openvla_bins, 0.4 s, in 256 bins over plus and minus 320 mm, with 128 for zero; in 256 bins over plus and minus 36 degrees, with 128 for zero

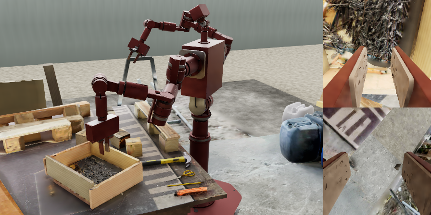R -211 -338 2406, -48 87 9, -81 -48 33, 46. L -242 180 1437, 0 93 37, 65 -28 71, 20. Base. Camera 830, 0 -94 -34

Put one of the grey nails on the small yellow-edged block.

128 128 128 128 128 128 155 103 128 135 123 165 142 67 128 128 127
